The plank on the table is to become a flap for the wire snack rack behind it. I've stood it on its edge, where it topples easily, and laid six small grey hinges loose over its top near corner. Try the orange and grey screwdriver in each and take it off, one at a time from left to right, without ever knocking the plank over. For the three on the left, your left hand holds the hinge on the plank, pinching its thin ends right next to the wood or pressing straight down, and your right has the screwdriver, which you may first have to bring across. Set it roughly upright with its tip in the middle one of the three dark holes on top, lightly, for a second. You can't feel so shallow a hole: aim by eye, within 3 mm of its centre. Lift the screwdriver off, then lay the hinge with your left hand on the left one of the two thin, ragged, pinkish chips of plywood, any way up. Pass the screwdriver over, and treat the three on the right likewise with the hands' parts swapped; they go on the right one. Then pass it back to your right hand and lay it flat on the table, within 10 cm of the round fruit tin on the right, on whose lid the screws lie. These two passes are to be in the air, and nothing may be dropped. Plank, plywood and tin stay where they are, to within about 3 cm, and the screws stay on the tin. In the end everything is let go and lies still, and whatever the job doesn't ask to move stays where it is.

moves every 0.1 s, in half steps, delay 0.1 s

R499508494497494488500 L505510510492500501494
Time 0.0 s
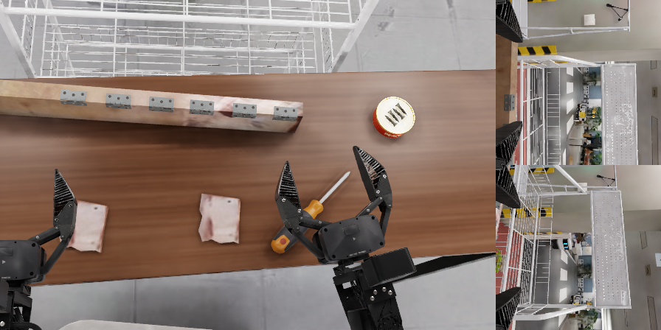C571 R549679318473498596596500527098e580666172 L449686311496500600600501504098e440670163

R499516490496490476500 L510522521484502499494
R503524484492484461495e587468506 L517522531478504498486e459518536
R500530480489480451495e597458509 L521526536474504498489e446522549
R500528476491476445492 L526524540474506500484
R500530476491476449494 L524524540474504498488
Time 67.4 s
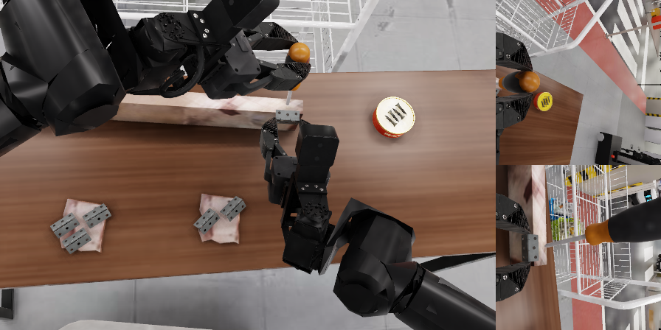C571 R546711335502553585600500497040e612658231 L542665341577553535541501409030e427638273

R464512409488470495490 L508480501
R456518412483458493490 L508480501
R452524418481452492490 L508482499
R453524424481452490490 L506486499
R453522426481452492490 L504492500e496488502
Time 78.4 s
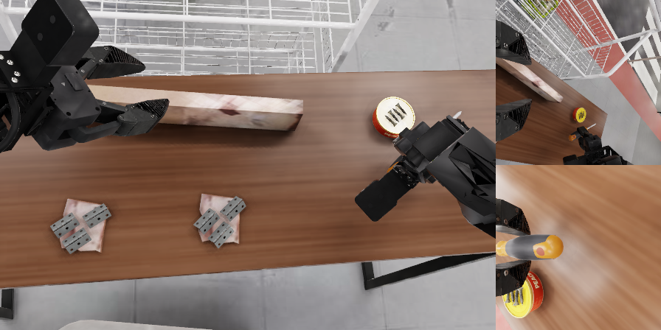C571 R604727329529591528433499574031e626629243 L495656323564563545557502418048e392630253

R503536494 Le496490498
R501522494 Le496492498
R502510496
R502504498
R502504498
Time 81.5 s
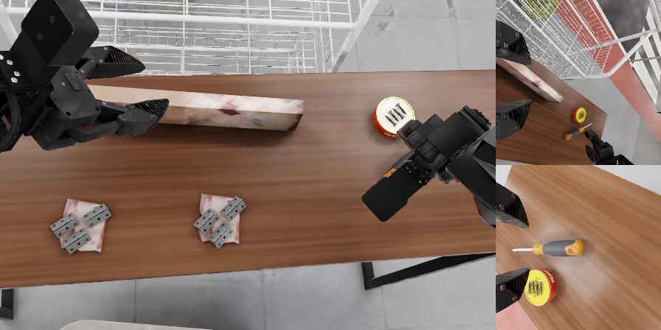C571 R602710325530592527434500575056e629622240 L495656323564563545557502418048e392629253

R498490504
hold
hold
hold
hold
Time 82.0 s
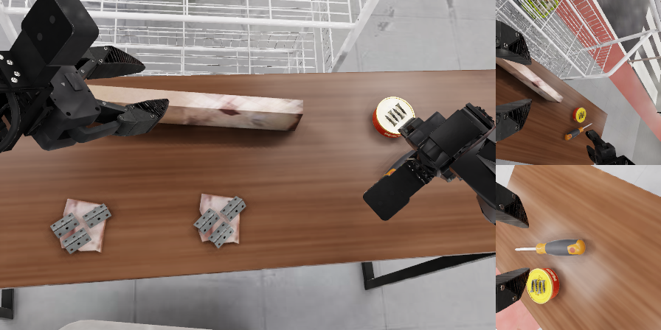C571 R602709325530591527433500575056e630621239 L495656323564563545557502418048e392629253

hold
hold
hold
hold
hold
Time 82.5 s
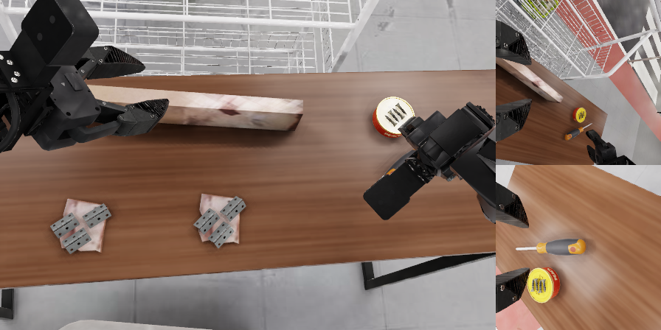C571 R602709325530591527433500575056e630621240 L495656323564563545557502418048e392629253

hold
hold
hold
hold
hold
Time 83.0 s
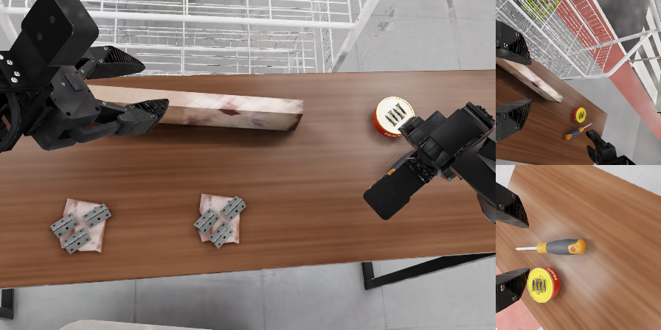C571 R602708325530591527433500575056e630621240 L495656323564563545557502418048e392629253

done
